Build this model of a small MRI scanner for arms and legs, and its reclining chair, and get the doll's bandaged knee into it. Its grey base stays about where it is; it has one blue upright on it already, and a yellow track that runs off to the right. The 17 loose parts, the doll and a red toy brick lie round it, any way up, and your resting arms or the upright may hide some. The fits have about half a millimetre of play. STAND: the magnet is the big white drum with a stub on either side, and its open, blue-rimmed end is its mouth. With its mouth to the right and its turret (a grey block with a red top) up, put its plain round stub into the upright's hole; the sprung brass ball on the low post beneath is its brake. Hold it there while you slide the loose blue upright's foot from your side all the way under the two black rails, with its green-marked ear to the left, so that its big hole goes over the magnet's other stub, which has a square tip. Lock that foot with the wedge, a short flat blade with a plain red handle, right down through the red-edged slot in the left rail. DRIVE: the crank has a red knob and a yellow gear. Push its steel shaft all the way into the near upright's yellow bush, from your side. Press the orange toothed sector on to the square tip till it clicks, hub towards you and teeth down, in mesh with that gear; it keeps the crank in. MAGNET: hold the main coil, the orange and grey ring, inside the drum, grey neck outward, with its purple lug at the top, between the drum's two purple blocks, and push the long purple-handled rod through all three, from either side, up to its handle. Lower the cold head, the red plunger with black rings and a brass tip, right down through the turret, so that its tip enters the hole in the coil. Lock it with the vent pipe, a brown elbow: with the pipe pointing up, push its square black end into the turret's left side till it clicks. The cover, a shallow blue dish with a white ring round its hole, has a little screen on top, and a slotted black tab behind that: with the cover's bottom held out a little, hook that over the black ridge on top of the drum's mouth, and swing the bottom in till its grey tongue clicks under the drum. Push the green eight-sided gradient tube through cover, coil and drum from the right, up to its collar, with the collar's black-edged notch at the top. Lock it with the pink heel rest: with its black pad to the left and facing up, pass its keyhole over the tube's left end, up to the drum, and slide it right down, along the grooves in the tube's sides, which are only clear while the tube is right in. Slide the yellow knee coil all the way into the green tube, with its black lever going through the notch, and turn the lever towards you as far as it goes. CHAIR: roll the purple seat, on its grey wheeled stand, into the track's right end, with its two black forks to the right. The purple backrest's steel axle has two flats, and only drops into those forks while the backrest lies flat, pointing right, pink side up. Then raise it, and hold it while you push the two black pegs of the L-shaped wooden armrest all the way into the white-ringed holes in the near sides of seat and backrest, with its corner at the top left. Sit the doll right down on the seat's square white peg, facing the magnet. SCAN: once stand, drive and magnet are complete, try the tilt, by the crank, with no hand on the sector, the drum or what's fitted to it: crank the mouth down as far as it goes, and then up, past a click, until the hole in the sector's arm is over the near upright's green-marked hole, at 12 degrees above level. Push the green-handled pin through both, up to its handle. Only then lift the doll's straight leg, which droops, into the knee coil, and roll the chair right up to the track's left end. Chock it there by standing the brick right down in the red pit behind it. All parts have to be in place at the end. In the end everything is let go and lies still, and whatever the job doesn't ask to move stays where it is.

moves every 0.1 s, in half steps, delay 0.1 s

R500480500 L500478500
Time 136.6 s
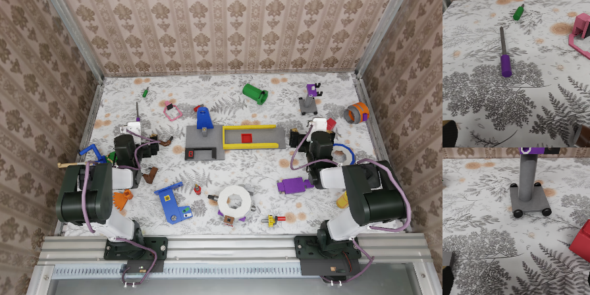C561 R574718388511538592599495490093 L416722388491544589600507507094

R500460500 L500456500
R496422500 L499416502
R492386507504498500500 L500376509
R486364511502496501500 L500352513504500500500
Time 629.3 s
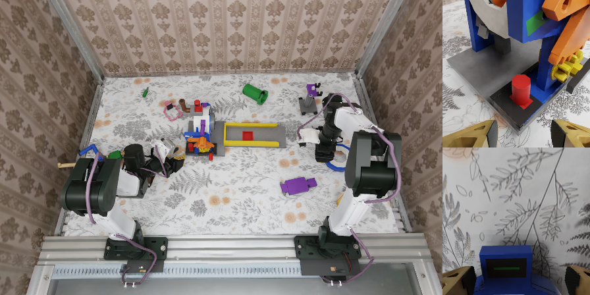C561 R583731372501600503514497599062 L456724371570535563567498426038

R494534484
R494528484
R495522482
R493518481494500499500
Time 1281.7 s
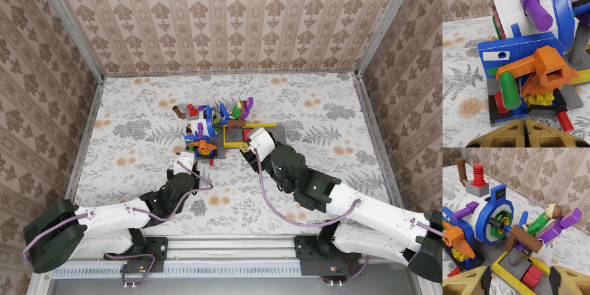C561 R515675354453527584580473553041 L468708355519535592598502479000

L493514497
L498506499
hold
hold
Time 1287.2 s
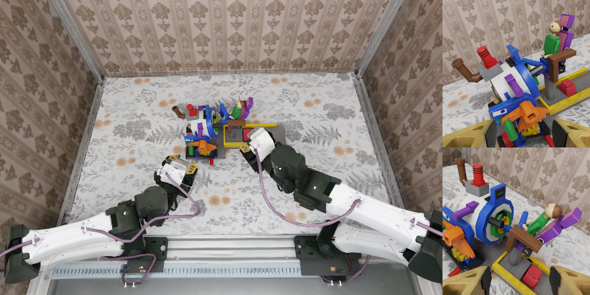C561 R515675354453527584580473553041 L468681341537514592590518461040

L485540486505498509500
L486536487504498506500
L485536489504498506500
L486532493504496506500
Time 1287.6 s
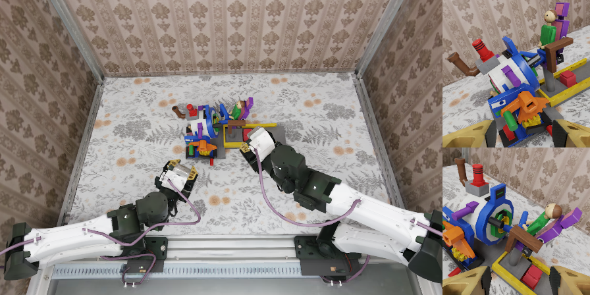C561 R515675354453527584580473553041 L468685339538513592589523460040

L486530496502496505500
L488526497
L488524497
L488526497
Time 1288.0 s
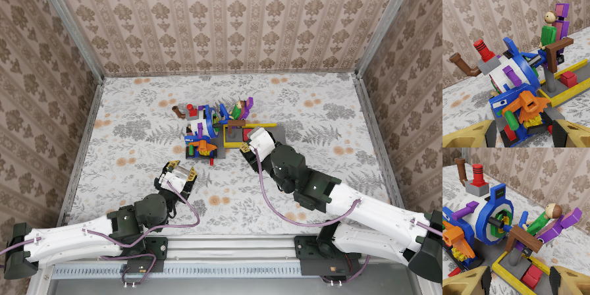C561 R515675354453527584580473553041 L468685339538512592589523461040

L488526497
L490522498
L494514499
L496506498
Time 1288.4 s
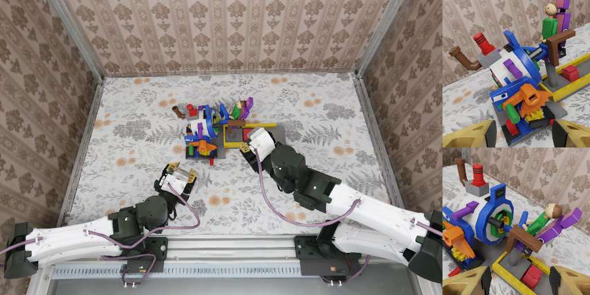C561 R515675354453527584580473553041 L467688339536513592589525461040

L498504499
hold
hold
hold
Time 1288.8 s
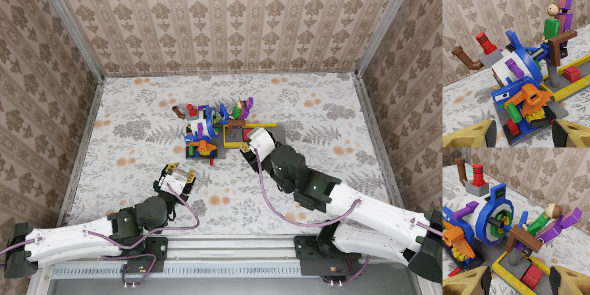C561 R515675354453527584580473553041 L466687338536512593589524462040

hold
hold
hold
hold
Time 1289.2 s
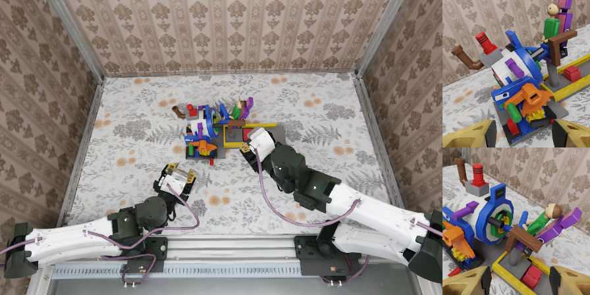C561 R515675354453527584580473553041 L466688338536512592589524462040

hold
hold
hold
hold
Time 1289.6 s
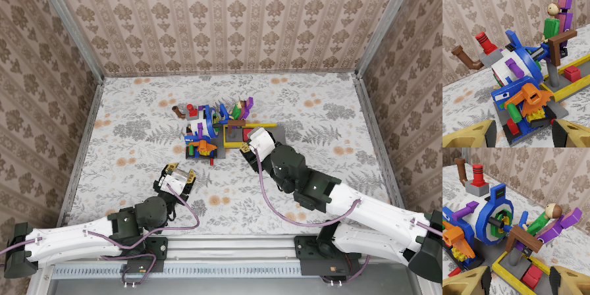C561 R515675354453527584580473553041 L466688338536512592589524462040

hold
hold
hold
hold
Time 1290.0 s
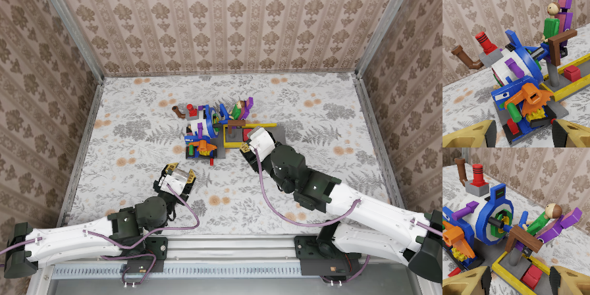C561 R515675354453527584580473553041 L466688338536512592589525462040

done
